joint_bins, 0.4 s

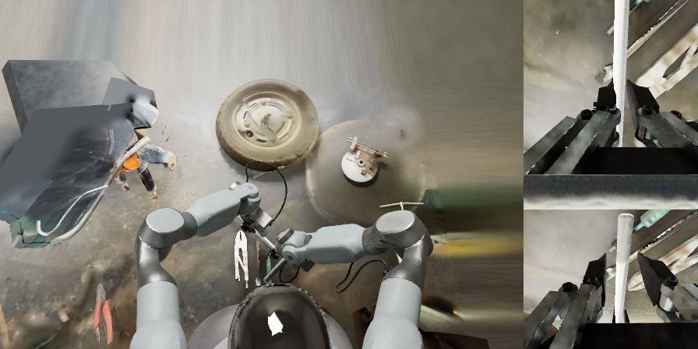R joints 4 67 -95 84 -83 21 -27, 374 -36 85, 19 20 -96, -71 71 1, 31. L joints -5 -78 84 -54 -3 1 51, 445 35 92, -9 -9 -99, -71 71 0, 13. Camera 70 24 1612, 37 -1 -93, -3 -100 0

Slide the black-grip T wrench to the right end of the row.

127 128 128 129 127 127 126 0 128 128 128 128 128 128 128 0
